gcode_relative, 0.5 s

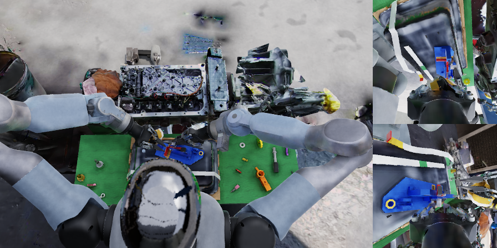R 345 14 628, -9 79 -61, 14 62 77, 22. L 298 55 685, -21 -70 -68, 96 -29 0, 16. Camera -28 -38 1726, 38 1 -92, 6 -100 1

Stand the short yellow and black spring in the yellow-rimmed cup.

T1 G91 G1 X8.0 Y-24.5 Z20.1 A-2.6 B-1.4 C4.1 S22.5
T2 G91 G1 X-16.4 Y64.0 Z-24.8 A8.8 B-3.1 C3.4 S27.3
